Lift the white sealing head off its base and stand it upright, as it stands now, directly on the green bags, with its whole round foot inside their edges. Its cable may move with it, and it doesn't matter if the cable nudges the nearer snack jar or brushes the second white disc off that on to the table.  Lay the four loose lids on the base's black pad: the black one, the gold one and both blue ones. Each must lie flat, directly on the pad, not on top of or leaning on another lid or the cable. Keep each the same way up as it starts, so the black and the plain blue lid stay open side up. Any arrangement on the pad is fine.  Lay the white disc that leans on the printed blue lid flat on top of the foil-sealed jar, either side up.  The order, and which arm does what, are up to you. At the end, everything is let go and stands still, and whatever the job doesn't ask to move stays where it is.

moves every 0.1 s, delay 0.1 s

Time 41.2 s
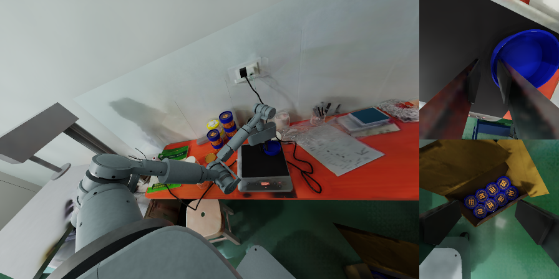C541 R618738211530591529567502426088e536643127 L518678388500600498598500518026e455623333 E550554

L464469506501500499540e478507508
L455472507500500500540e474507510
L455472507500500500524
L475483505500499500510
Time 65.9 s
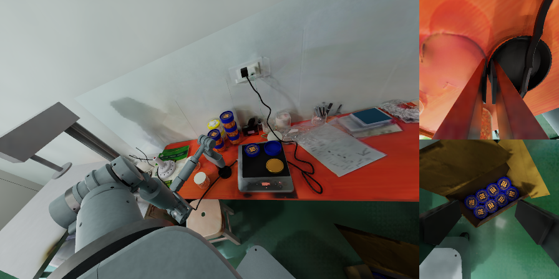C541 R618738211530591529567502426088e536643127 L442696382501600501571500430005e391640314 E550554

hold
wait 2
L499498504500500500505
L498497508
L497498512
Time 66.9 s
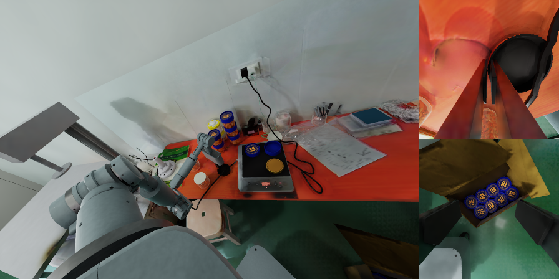C541 R618738211530591529567502426088e536643127 L439696387500600500572500430004e390639318 E550554

L496499514
L495499514
L496500513
L498479507
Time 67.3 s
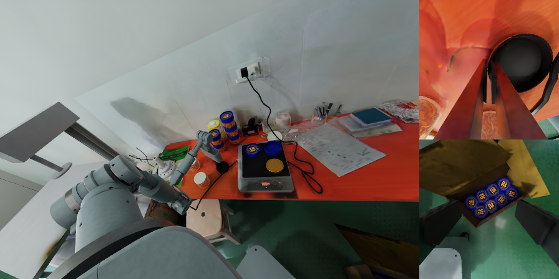C541 R618738211530591529567502426088e536643127 L438696393500600500572500430004e391637322 E550554

L500457502
L512462499
L522476494
L526482491
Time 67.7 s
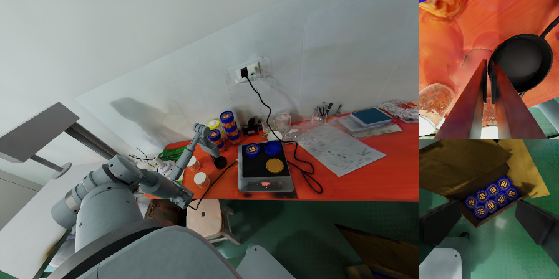C541 R618738211530591529567502426088e536643127 L439683394500600500572500430004e393636327 E550554

L526482491
L516489495
L506497499
hold
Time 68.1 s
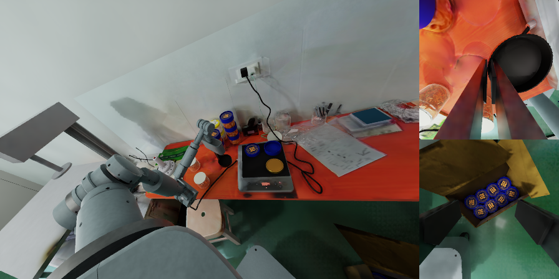C541 R618738211530591529567502426088e536643127 L448677391500600501571500430004e398636329 E550554

hold
hold
L511502495e508502499
L539507484498499500500e528505497
L572509471e550506495
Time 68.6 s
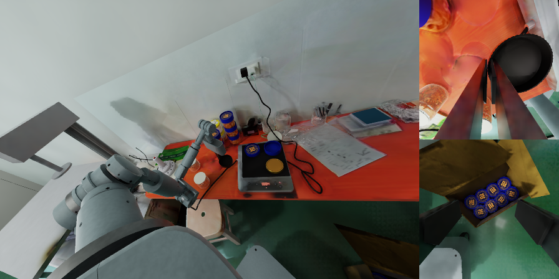C541 R618738211530591529567502426088e536643127 L451678389500600500572500431004e402636328 E550554

L591504463e563504493
L586496464500502499500e560501492
L560493476e542498495
L526495490e518498498
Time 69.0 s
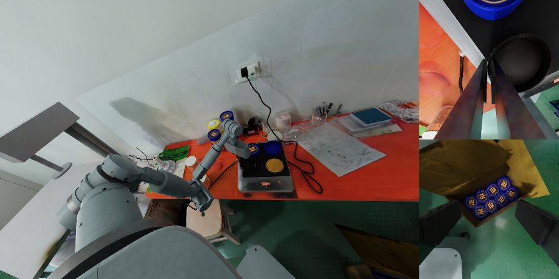C541 R618738211530591529567502425088e536643127 L484679375501600499572499430004e422638325 E550554

L506499498
hold
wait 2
L500506500
L500512500
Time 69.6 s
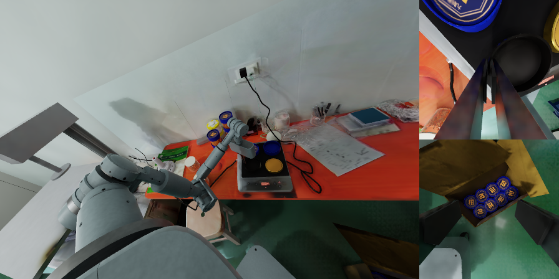C541 R618738211530591529567502426088e536643127 L488679374501600499571498430004e427638325 E550554

L500513500
L499508499500501500522
L499502500501501500522
L500500501501500500510
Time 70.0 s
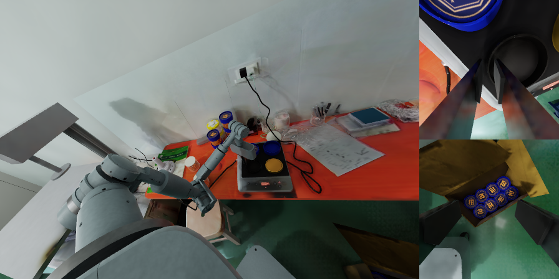C541 R618738211530591529567502426088e536643127 L488682374501600499571498430021e426638324 E550554

hold
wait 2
L500482500
L500464500
L486463502500500500540
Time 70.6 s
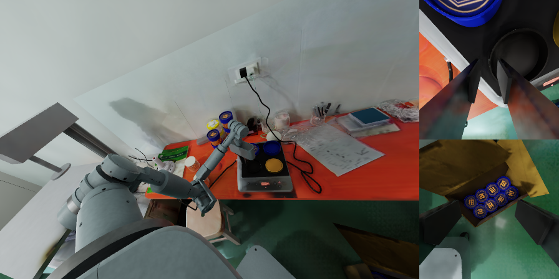C541 R618738211530591529567502426088e536643127 L487678373500600499571499430026e425638325 E550554

L471469503500500500540
L465472505500499500540
L464473504500500500524
L465473504501500499510
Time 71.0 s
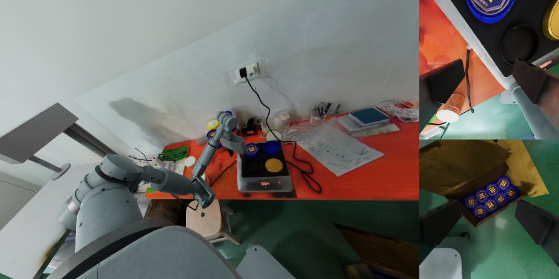C541 R618738211530591529567502426088e536643127 L476664375500600499571499430082e424637328 E550554

L465473504
L479484503
L495495502e503500499
L500500500e505501498
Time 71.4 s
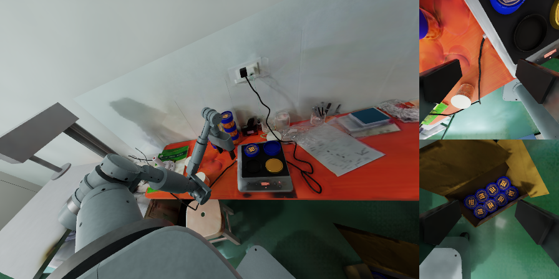C541 R618738211530591529567502426088e536643127 L465656377501600500571499430087e419636331 E550554

hold
hold
hold
hold
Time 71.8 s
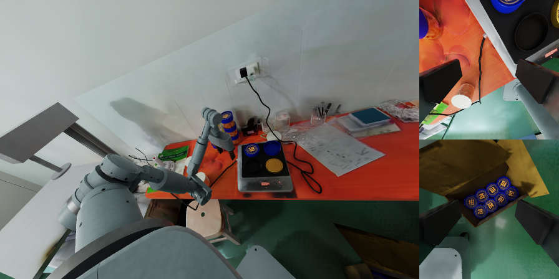C541 R618738211530591529567502426088e536643127 L465656376501600500571499430087e420636330 E550554

hold
hold
hold
hold
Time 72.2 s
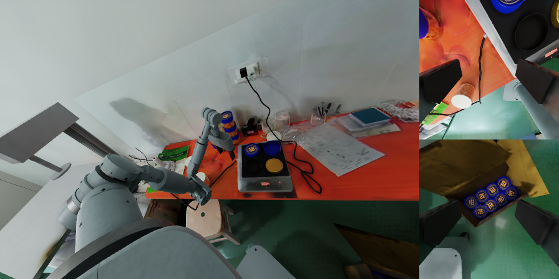C541 R618738211530591529567502426088e536643127 L465656376501600500571499430087e420636330 E550554

hold
hold
hold
hold
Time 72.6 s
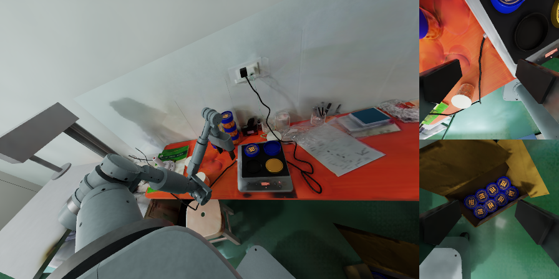C541 R618738211530591529567502426088e536643127 L465656376501600500571499430087e420636330 E550554

hold
hold
hold
hold
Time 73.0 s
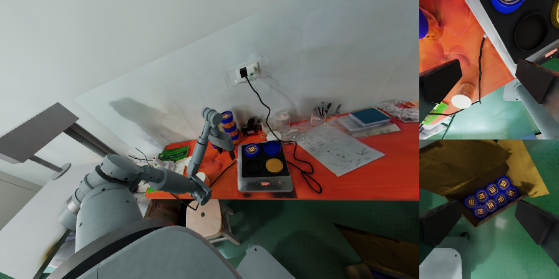C541 R618738211530591529567502426088e536643127 L465656376501600500571499430087e420636330 E550554

done
